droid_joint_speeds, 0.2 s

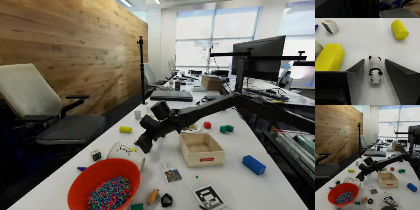R joints 1 160 132 -7 0 0, 708 17 17, 82 1 -58, 1 -100 0, 40. Camera 477 489 374, 27 -90 -33, -96 -28 -1

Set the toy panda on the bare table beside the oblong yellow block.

[0.00, -0.02, -0.02, 0.00, 0.00, 0.00, 0.54]
